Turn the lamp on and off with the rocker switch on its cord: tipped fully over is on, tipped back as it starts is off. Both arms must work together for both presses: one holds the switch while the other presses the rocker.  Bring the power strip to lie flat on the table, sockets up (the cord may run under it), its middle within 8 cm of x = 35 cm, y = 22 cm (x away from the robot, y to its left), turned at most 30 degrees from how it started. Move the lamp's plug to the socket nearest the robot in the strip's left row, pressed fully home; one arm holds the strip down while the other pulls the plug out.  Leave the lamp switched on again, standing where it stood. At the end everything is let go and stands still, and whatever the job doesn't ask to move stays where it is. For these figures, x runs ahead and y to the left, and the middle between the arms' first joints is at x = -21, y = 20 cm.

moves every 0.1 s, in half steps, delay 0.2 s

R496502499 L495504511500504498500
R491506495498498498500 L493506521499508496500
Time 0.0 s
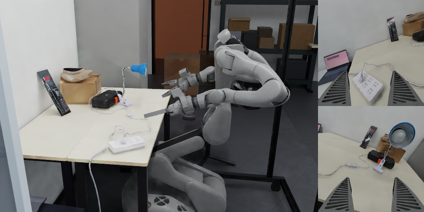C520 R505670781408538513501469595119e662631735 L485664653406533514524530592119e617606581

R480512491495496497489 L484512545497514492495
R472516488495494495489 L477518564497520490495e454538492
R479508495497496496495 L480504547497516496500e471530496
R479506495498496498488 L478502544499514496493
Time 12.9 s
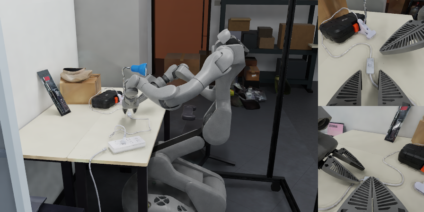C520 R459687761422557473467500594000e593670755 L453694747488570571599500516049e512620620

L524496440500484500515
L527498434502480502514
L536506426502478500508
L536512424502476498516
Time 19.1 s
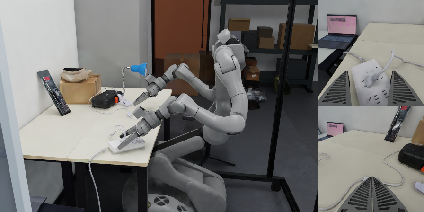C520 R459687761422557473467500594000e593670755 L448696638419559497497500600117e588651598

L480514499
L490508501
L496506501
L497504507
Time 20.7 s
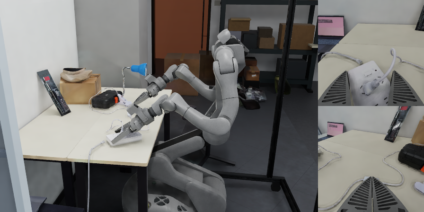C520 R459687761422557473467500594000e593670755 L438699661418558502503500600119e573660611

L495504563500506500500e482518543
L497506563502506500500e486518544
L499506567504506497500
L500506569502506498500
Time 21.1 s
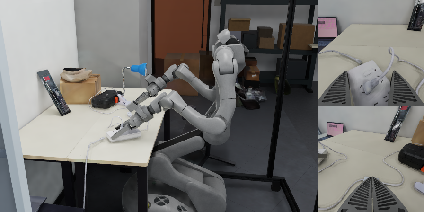C520 R459687761422557473467500594000e593670755 L437698673418557505506501600119e569663617

L499506565500506498500
L497506563500506498500
L497506565502506498500e484510545
L499506563502506498500e488510546
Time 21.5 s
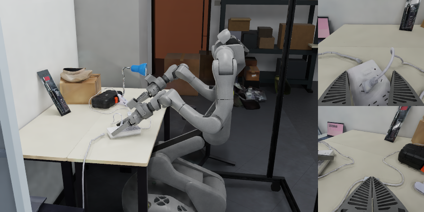C520 R459687761422557473467500594000e593670755 L436699685419558508510501599119e565665624

L501506564502506498500
L503506546502506498500
L501504536
L501504536500504500500
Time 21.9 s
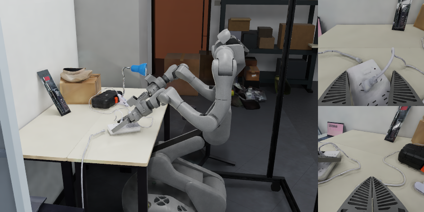C520 R459687761422557473467500594000e593670755 L436699696419558511514500599119e562666632

L501504536
L499506524e502506526
L499506520e504506526
L503506522502502498500
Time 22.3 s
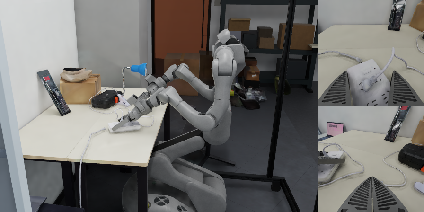C520 R459687761422557473467500594000e593670755 L435698702419558512515501599119e560667634

L505506522
L505506520
L502506516502502498500
L501506510
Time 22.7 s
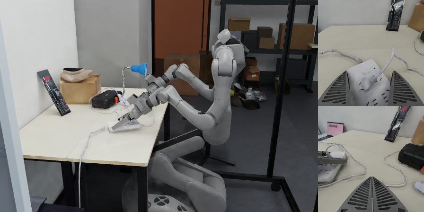C520 R459687761422557473467500594000e593670755 L435698705419558513516500599119e560667637

L502506512
L504506514e504502516
L504506516500502498500e504504516
L506508511
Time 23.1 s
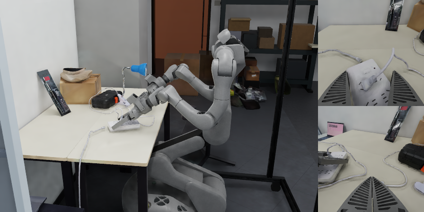C520 R459687761422557473467500594000e593670755 L435698706419558513516500599119e559667639

L503508506
L503506506
L505506505
L505506503
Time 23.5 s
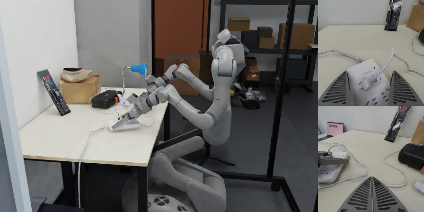C520 R459687761422557473467500594000e593670755 L435698708420558514517500599119e560667640

L505506503
L503506504
L503506504
L503506504
L503506504
L503506504
L505506503
L505506503
L503506504
L503506504
L504498501
L504492501500504500500
L506482499500508500500
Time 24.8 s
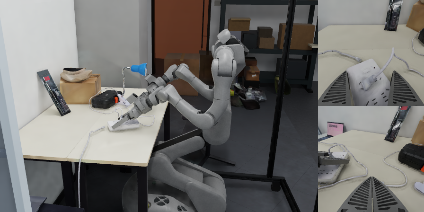C520 R459687761422557473467500594000e593670755 L435698708420558514517500599119e559667640

L503472495500510500500
R501500492502496498500 L503464492500518502500
R499498482502492498500 L505464489500524502500
R497492468504486497500 L508474485500530502492
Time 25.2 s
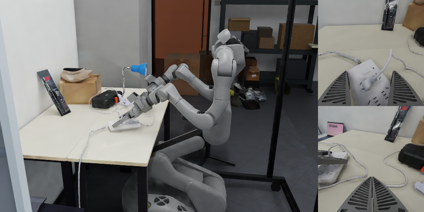C520 R459687761422557473467500594000e593670755 L436697708421559517522500598119e559667639

R498492456503480495500 L510480484501536504492e477450380
R496488446505476495500 L511486480499538504492e475432366
R495486438505472495500 L506484473497536505500
R494484432505468495500 L505482475497536505490
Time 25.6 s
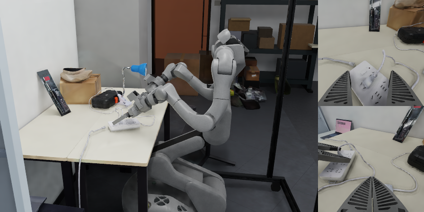C520 R460687754427560467458500591000e590670760 L440692708427559536543497590110e556662622

R493484434505470495500e440480573 L505484477497536507493
R493482436505470493500e436474574 L504488473495536509485
R491484449509472495500 L502488471493536509489
R488484443507472495500 L502488471492536511479
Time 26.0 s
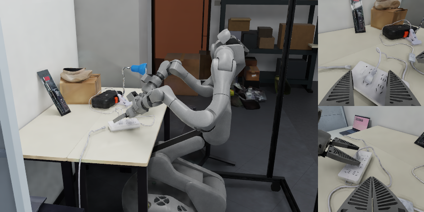C520 R460684738438563453439500579000e581668771 L443690706439557555566498575098e552647601

R487486437505472495500 L500486472492534513485
R480494442504478497500e441470527 L500486474492532513477
R475502449502486500500e456476518 L499486478494528513486
R474504471504492501500 L495488482495522511494
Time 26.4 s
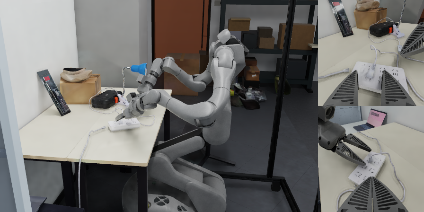C520 R460684724454569444423501564000e568663779 L446688702453557568585507553064e550630590

R478506475 L496490488497516508491
R481508477 L497488490497512507490
R482508476 L497490492497510507494
R485506482e488494504 L495492495499508506500
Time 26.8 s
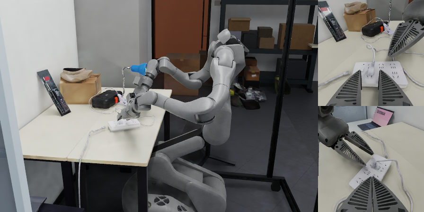C520 R456686717457570443420500560000e562660781 L447687699461556573591512539045e548624587

R486504486e489492510 L497494496499508504500
R490502497500498502500 L497494496498506502500
R491502495 L493492497
R493502493 L495494497501504504500
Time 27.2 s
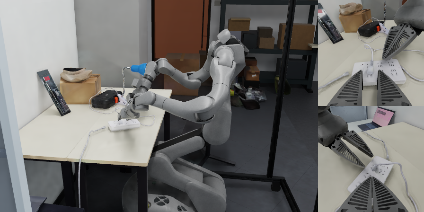C520 R454688714457570442420500559000e561659780 L447687698464557574593515533042e547622587

R492502489 L498494498501504504500
R492502489 L498496498499504504500
R492502489 L498496498
R493500493 L496494499
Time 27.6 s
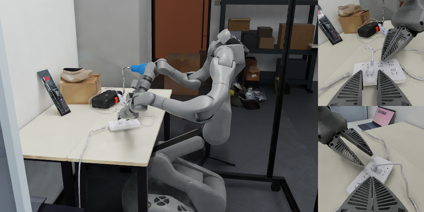C520 R453689713458570442419500559000e560659780 L447687698466556575594516531042e547622587

R493496495 L496494499
R495496497 L496494499
R496496499 L496496499
R496496499
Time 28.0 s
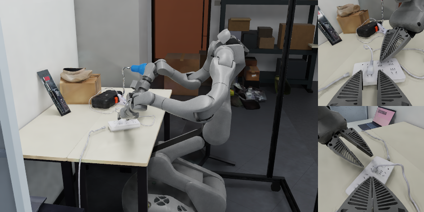C520 R453690712458570442419500559000e560659779 L447686698466556575594516530042e547622587

R498496498
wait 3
R497506494 L499504508
R495512493 L498508514
R495522491 L495516525500496500500
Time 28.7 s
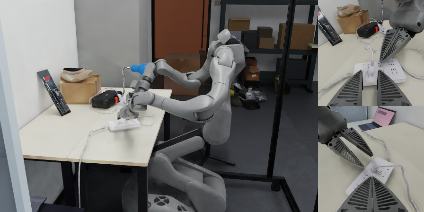C520 R453689712458569442419500559000e560659779 L447686698466556575594517530042e547621587

R495528493 L492520529
R497522494 L500514526
R502518500 L497508521
R502516502 L494514515
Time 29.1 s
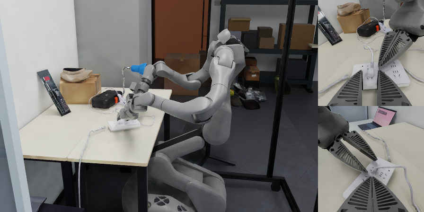C520 R451692710457569442419499559000e560660777 L446689701464556574593518532042e545624589

R503516504 L494512515
R503516506 L494510513
R505516505 L495510511
R505514507 L499510508
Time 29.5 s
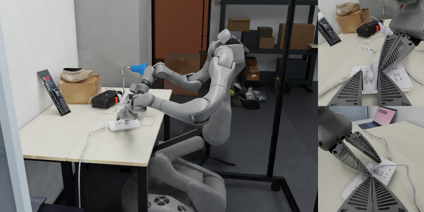C520 R451694710457569442419499558000e561660777 L445690705464556575593518532042e543627591

R507518509 L503508508
R509522509 L505508505
R511524508 L505508503
R511526508 L505508503
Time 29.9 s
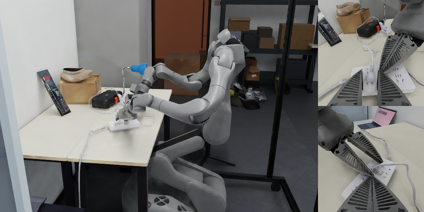C520 R450694710456568441419498558000e562661777 L443691706464556575593518532042e542628592

R500500500500500500500 L500500500500500500500
R500500500
R499498496
L502504502
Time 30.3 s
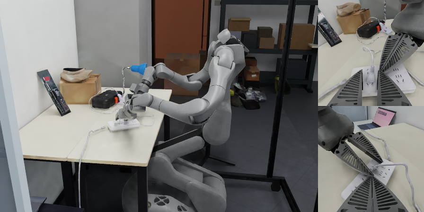C520 R450694710456568441419498558000e562661777 L443690706463556575593518532042e542628592

L502504502
L504504501
L504504501
R504500499 L504504501500500500468
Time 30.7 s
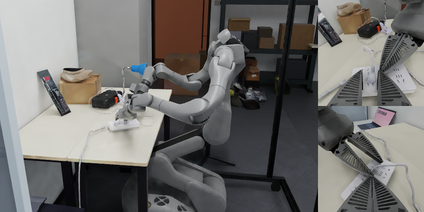C520 R450694710456568442419498559000e562661777 L443690706463556575593519532042e542628592

R508500501500500498500 L504504501500500500468
R510502503499500496500
R511508507501502494500 L500502502500500500508
R507510507 L503504504500498498511
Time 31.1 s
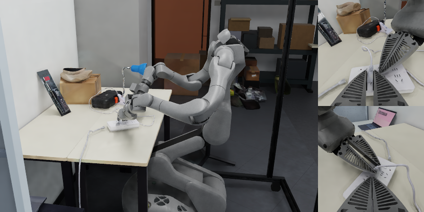C520 R451693710457568441419498558000e561661777 L443691706463556575593518532017e542628592

R507512507 L505508505500498498509
R505514507 L503506504
R505516507 L503506504500498498500
R503512508 L502504502
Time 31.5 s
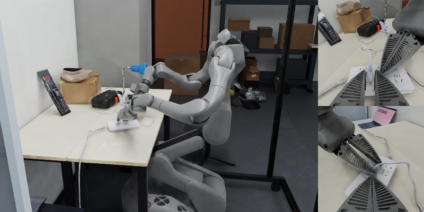C520 R452694710457569442419500559000e561660777 L444692707463556574593518533025e542628592

R505516509 L502502502
R506520511
R506520511
R506520511
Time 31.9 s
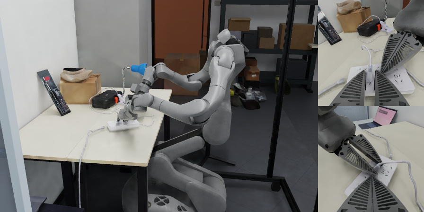C520 R452694710457569441419499558000e562661777 L443692707462556574593518533026e542628593

R506522513
R506522513 L502500502502500498475
R506522511 L502500502502500498474
R506522513 L507502503502502498483
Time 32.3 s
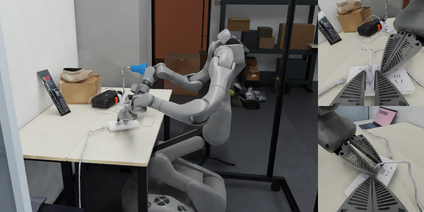C520 R452694710457568441418499558000e563661777 L443692707462556573592518534022e542628593

R506522513 L507502503500502498483
R506522513 L507502503500502498483
R506522513 L508502503
R506522513 L508502503
R506522513 L507502503
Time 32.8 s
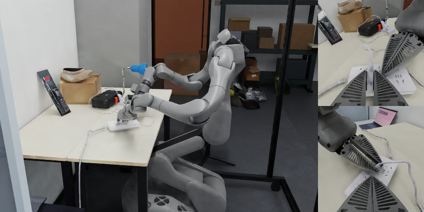C520 R452694710457568441418499558000e563661777 L443692706462556573592518534019e542628593

R506522513 L507502503
R506522513 L507502503
R506522513 L508502503
R506522513 L508502503
R506522513 L507502503
R506522513 L507502503
R506522513 L507502503
R506522513 L508502503
R506522513 L508502503
R506522513 L507502503
R506522513 L507498505
R506522513 L505494507
R506522513 L503490508
R506522513 L503486510
R506522513 L503474510
R506522513 L503464510
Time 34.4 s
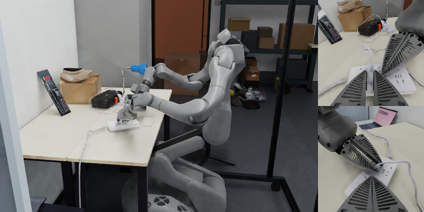C520 R452694710457568441418499558000e563661777 L443692706462557573592517534019e542628593

R506522513 L502458512
R504522514 L500454514505504503490
R506522513 L502470512
R506522513 L498484502
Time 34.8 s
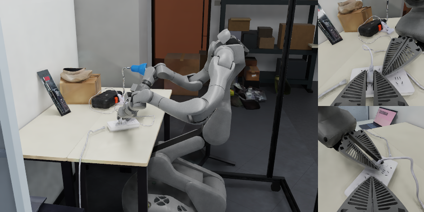C520 R452694710457568441418499558000e563661777 L443688707463558573593516534019e541627593

R506522513 L496490501
R506522513 L496490501
R506522513 L496492501
R506522513 L496492501
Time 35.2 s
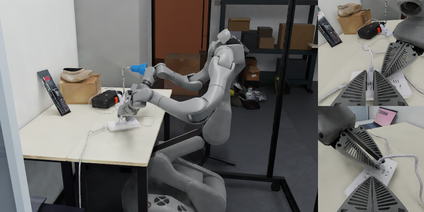C520 R452694710457568441418499558000e563661777 L444686708464557574593516533019e541627592

R506522513 L496494501
R506522513 L498496500
R506522513
R506522513
R506522513
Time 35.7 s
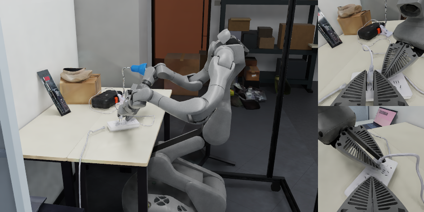C520 R452694710457568441418499558000e563661777 L443686708463556574593517533019e541627592

R506522513
R506522513
R504514512
R504504512
R506484515501504496500
R509466519501506496500
R515454536502510500500 L508500503
R524454553500514500500 L519500505
R530470552500512500500 L523506505
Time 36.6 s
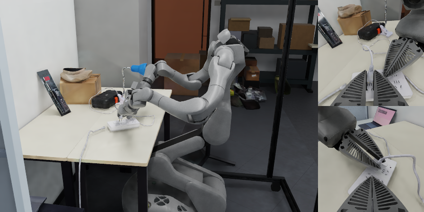C520 R454690712457569442420500560000e562660779 L443685708463556574593517533019e541626592

R530488558500516500500 L531510506
R530496568500522500500 L540508509
R529502565500520500500 L540510509
R532512552496520499500 L540512509
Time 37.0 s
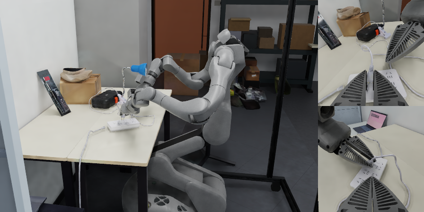C520 R458682723450568447426499568000e566661781 L448684710463556574593518533019e544626591

R526516557492524503500 L542510508
R525522565494524503500 L544510510
R525524565494524503500e575516489 L540512509
R520522572497526505500e575514485 L533512507
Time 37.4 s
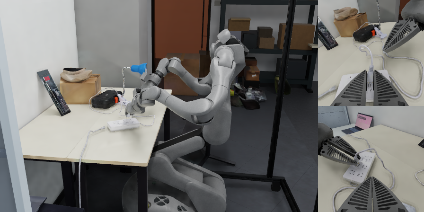C520 R461682736440565453438499578000e578667774 L455684712463556574593518533019e547627589

R524522567497524505500 L531512506
R522520557496520503500 L521512503
R519518552496518503500 L512514500
R515514546498516502500 L506512497
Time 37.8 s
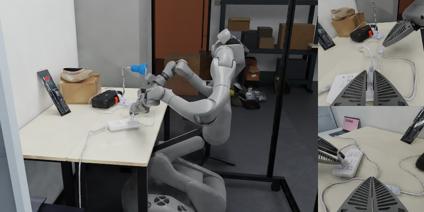C520 R464685749431561462452499588000e591670770 L461685714463556574593518533019e549627588

R511514537498514502500 L506510499
R508512531498510502500 L504508499
R507510523498508500500 L504506499
R507508519500506500500 L502506500
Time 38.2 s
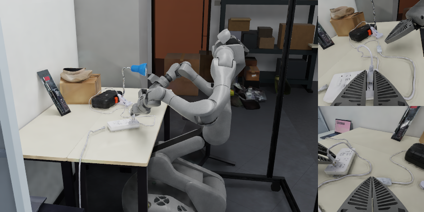C520 R466686757426559468461500592000e598670764 L462686714463556574593517533019e550627588

R507506519500506500500 L502506500
R507506519 L502506498
R505506518500506502500 L500504498
R505504518e511500478
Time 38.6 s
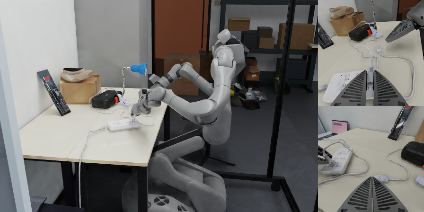C520 R467687760424558470464500593000e600671762 L462686714463556574593517533019e550627588

R506506515500504500500
R506506515500504500500
R506506513
R503506510
